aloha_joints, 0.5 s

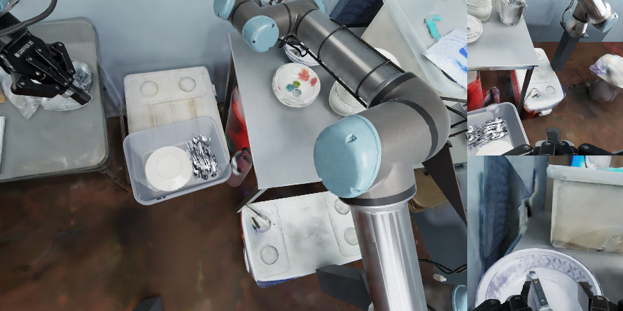R joints 101 -28 42 -92 -152 -80, 830 -340 122, 7 -89 -46, -99 -11 7, 56. L joints 79 -66 71 -73 -127 -78, 561 264 284, -41 -53 -74, -90 33 26, 0. Camera 259 88 701, 31 -18 -93, -22 -97 11
[1.382, -1.143, 1.239, -1.275, -2.216, -1.369, 0.00, 1.765, -0.483, 0.736, -1.598, -2.652, -1.392, 0.64]

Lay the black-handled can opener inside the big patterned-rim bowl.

[1.382, -1.143, 1.239, -1.275, -2.216, -1.369, 0.00, 1.776, -0.495, 0.696, -1.530, -2.648, -1.373, 0.63]
